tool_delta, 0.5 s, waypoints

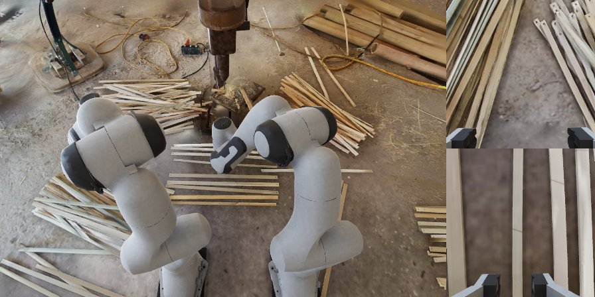R -20 1103 640, 0 100 -1, 10 1 99, 26. L -468 957 640, 0 100 0, 2 0 100, 78. Camera 1140, -2 84 54, 100 2 0

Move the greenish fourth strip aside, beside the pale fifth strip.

R508503510499500501499 L500500500500500500500
